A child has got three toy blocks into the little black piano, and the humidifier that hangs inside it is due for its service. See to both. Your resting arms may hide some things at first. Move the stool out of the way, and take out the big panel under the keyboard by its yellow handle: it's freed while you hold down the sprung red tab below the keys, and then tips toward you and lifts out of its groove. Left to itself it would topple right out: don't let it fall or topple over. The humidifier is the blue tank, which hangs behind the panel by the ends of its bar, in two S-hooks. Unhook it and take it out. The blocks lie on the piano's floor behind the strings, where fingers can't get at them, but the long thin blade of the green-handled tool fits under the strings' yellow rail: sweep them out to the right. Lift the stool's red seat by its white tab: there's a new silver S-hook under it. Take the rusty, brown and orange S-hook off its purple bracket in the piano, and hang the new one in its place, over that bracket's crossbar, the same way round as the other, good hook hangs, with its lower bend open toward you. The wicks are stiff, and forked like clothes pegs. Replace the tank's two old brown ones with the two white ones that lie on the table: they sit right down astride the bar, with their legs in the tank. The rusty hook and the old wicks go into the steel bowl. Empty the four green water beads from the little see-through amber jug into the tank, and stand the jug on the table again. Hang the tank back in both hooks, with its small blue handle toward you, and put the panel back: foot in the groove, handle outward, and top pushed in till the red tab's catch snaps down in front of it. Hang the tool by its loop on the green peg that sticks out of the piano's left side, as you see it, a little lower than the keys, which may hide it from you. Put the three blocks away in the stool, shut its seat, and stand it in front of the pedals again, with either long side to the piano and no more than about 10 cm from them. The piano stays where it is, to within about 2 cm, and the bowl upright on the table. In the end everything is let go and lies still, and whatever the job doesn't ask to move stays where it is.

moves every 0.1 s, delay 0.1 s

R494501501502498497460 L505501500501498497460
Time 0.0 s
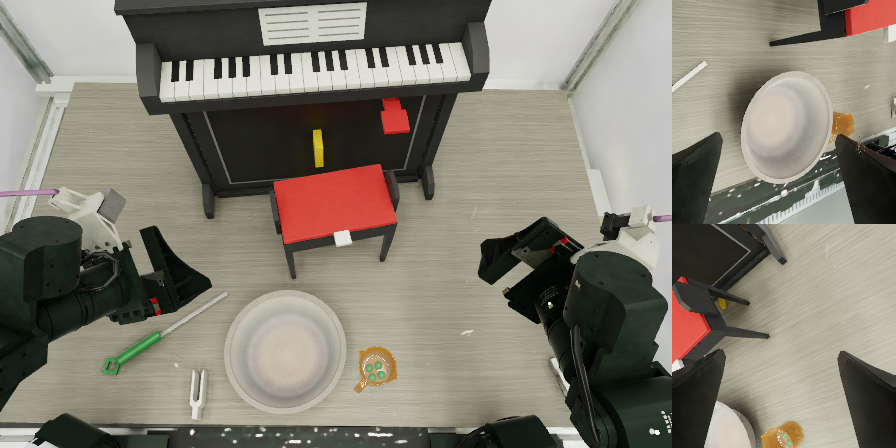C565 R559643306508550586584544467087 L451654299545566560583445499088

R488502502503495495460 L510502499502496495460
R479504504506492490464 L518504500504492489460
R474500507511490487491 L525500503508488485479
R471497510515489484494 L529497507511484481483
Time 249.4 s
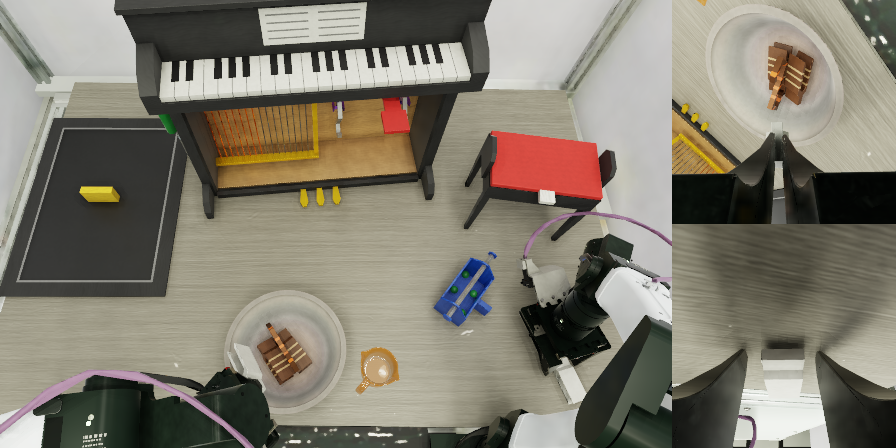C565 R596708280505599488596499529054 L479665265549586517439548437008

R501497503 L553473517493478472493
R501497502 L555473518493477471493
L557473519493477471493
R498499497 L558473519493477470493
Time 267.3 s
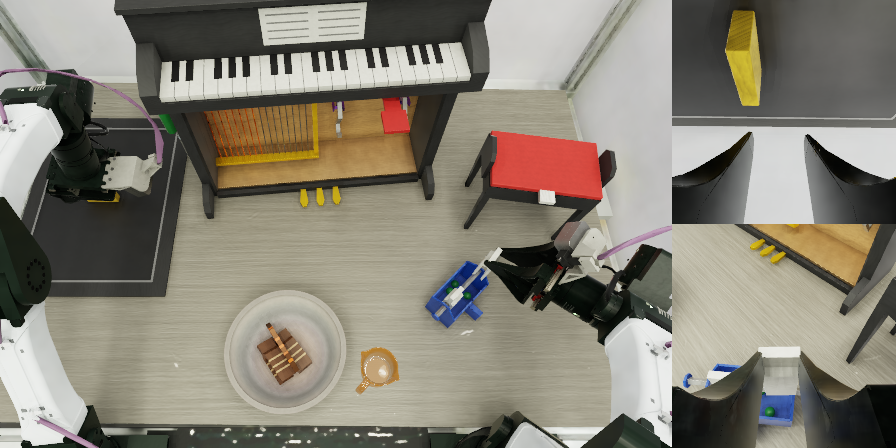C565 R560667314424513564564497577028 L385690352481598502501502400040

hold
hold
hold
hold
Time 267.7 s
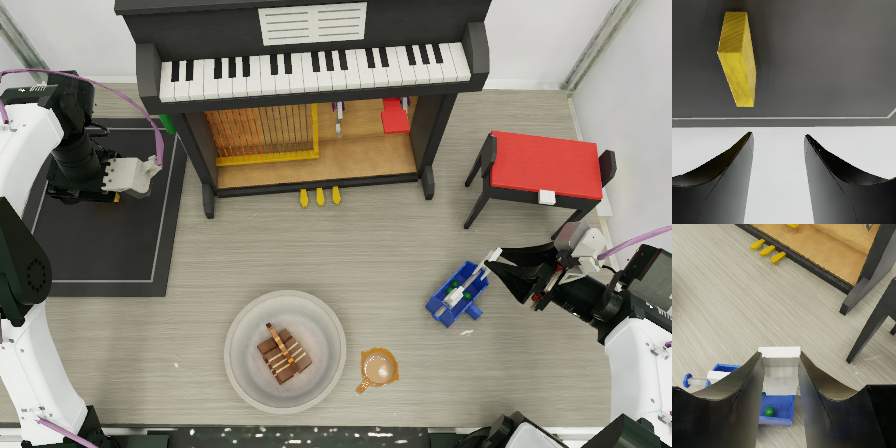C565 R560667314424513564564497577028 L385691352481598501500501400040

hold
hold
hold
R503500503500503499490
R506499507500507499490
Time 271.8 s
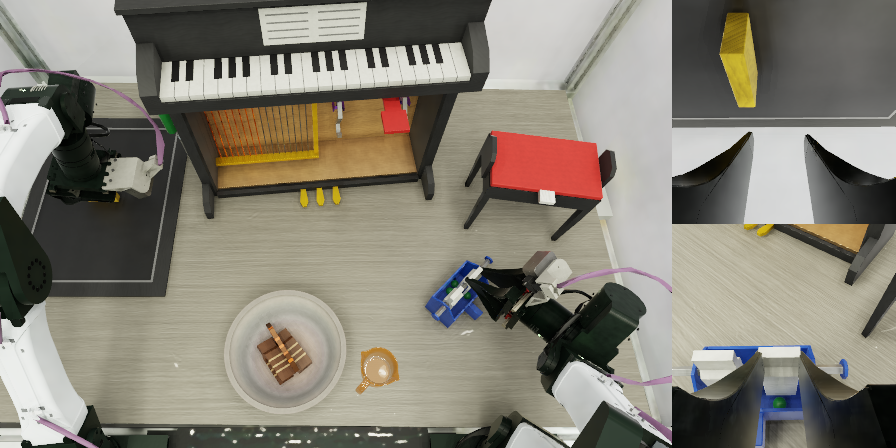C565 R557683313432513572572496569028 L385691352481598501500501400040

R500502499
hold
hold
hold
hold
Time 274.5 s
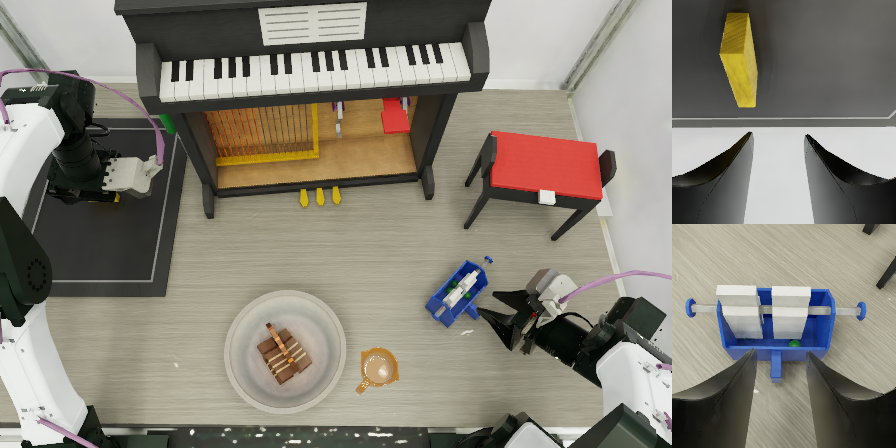C565 R562687302433531567569495572039 L385691352481598501500501400040

R502511493495502500500
R500510493495502501500
R500508493496502501500
R499507494496501501500
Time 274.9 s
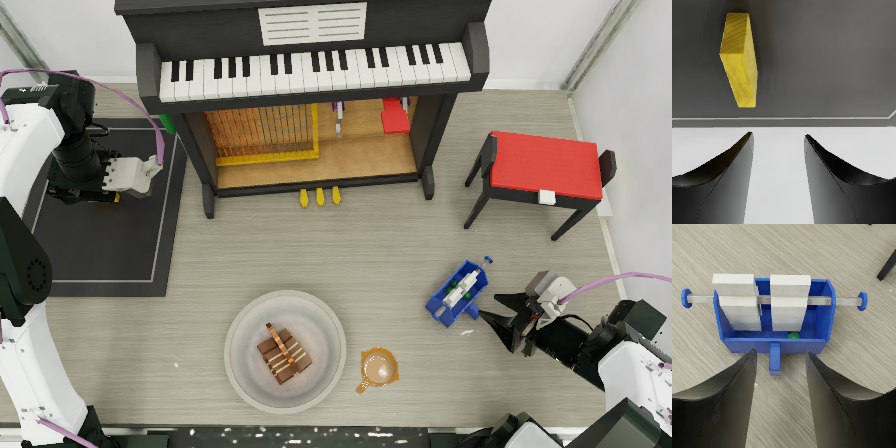C565 R563688302433533567570495571039 L385691352481598501500501400040

R499507494496501501500
R498507494496501501500
R498506494496501501500
R498505494497501501500
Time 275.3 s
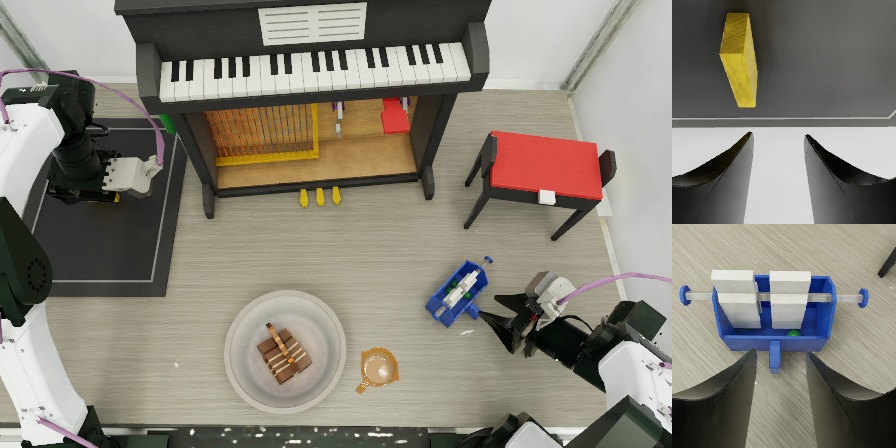C565 R563689301434533567570496571039 L385691352481598501500501400040

R498503496
R499501498
hold
hold
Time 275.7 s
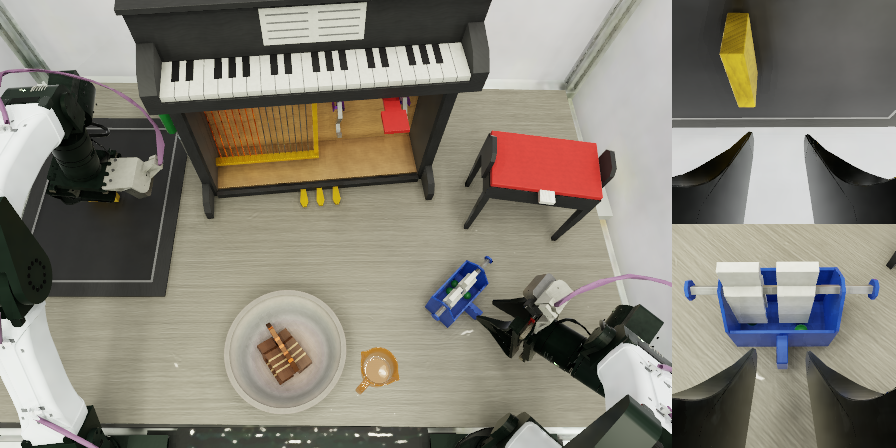C565 R563690300434535567570498571039 L385691352481598501500501400040

hold
R503504506502501498500
R507510512503503497500
R505515513503503497500
R504517513503502497500
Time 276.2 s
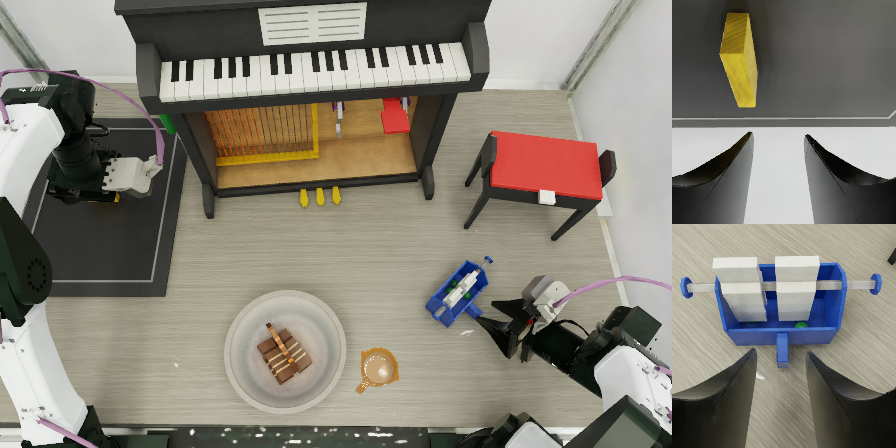C565 R563692300435535568572498570039 L385691352481598501500501400040

R501515512502500498500
R500515511
R500513510
R500512509
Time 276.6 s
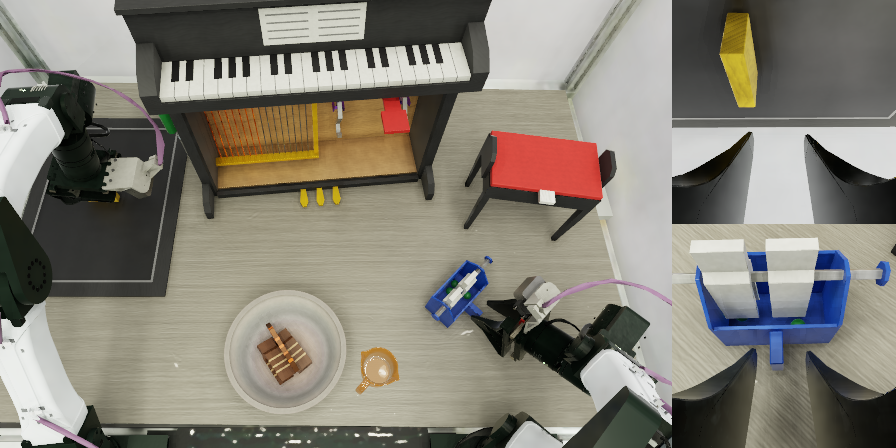C565 R562697302436535568572497569039 L385691352481598501500501400040

R497511505501500500500
R493512501500498501500
R494509501
R497505503
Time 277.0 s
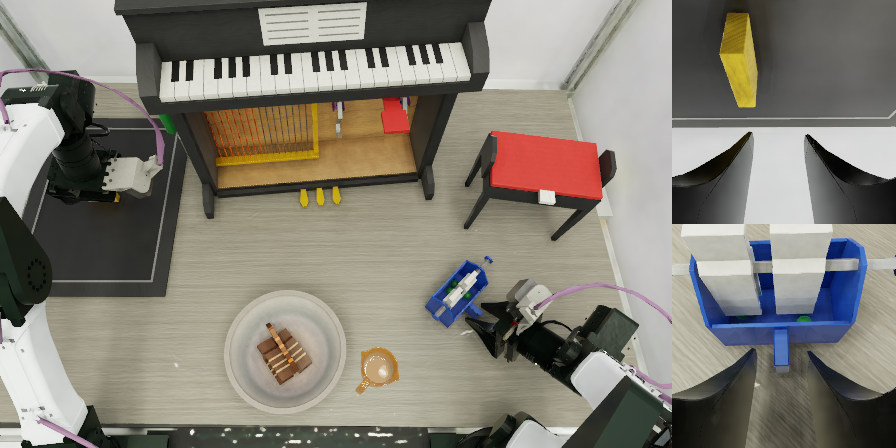C565 R561701302435535568572499569039 L385691352481598501500501400040

R500501504
R500500504
R499500503
R499500503
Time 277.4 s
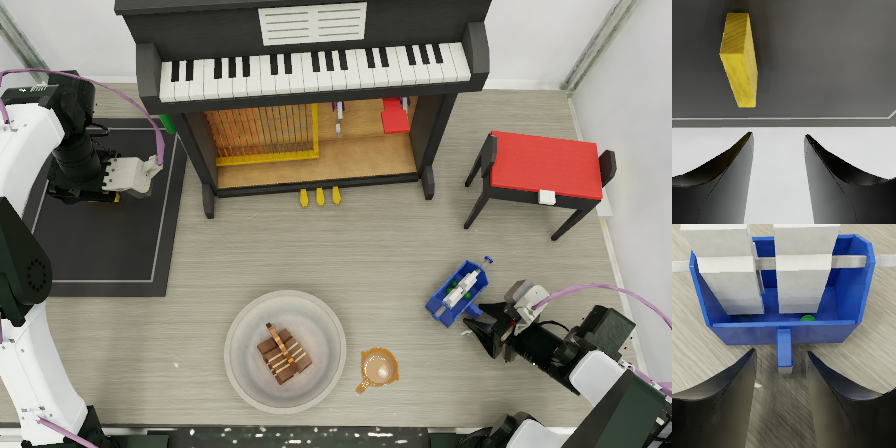C565 R560702302435535567572499570039 L385691352481598501500501400040

R499500502
hold
hold
hold
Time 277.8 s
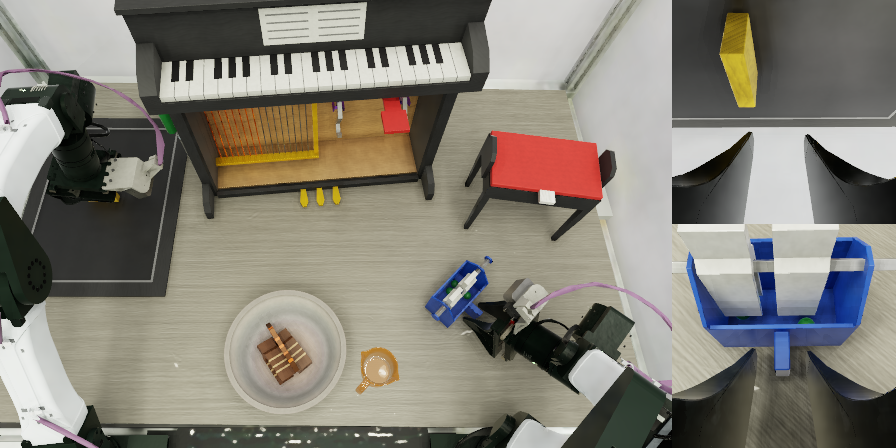C565 R560702302435535567571498570039 L385691352481598501500501400040

R500500500500500501460
R500500500500500501460
R500500500500500501474
R500499500500500500492
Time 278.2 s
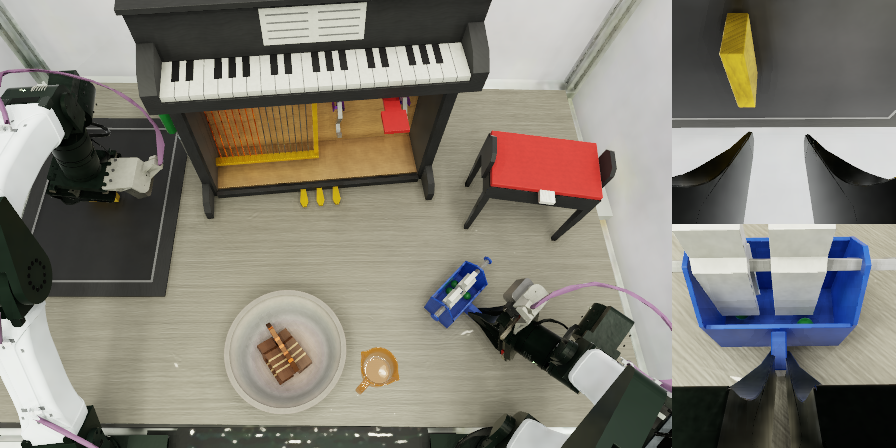C565 R560702302435535567571498570010 L385691352481598501500501400040

R500499500500500500491
R500499500500500500491
R496493495497500503491
R492487490493500506491
R493479492494500505491
R496473496497500503491
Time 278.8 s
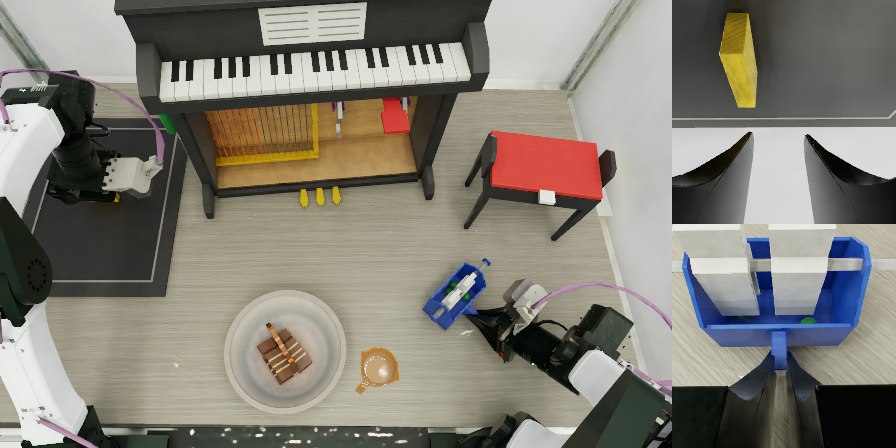C565 R559701301434535566571503570010 L385691352481598501500501400040

R504468505503500498491
R508466511506500496491
R507474510506500496491
R505482508504500498491
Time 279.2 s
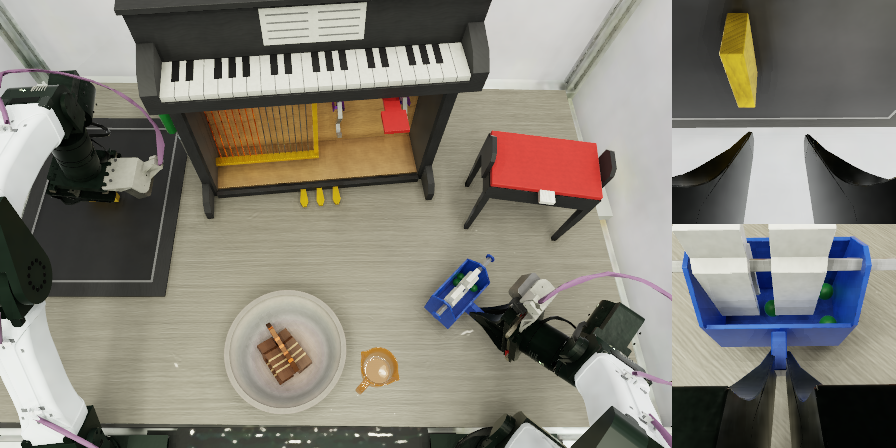C565 R559694301434536566571501570010 L385691352481598501500501400040

R503489504
R503491504
R503491505
R504491506503500498491
